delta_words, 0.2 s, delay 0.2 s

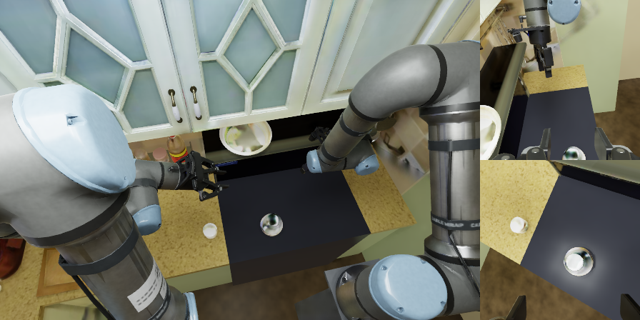R 289 981 577, -38 92 -1, 75 32 58, 88. L -52 755 402, 78 58 25, 18 16 -97, 45. Camera 1561, 0 85 53, 100 0 0

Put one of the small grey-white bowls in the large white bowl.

R left 56 down 164 away 19 tipnear 1 ccw 5 tipright 9 L right 0 tipaway 0 close 1
